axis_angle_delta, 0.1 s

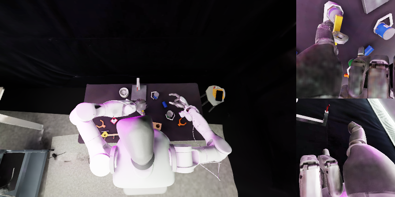R 438 -230 215, 13 99 1, -92 12 38, 75, tips -52 -57 196, -50 -148 200, -24 -81 96, -2 -80 90, 17 -88 80. L 418 22 136, 43 4 -90, 31 -94 11, 78, tips -52 55 188, -54 151 194, -24 86 93, -4 87 86, 15 92 76. Camera 41 -14 1267, 36 -2 -93, -3 -100 2

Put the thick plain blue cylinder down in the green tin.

right position: 0.5 0.1 -2.4; rotation: -0.88 -0.29 0.39 16.8; gripper: 7.7; thumb: 0.0 0.0 0.0; index: 0.0 0.1 0.0
left position: 0.0 0.0 0.0; rotation: 0.53 -0.80 -0.29 0.1; gripper: 8.0; index: 0.0 0.0 0.0; ring: 0.0 0.0 0.0
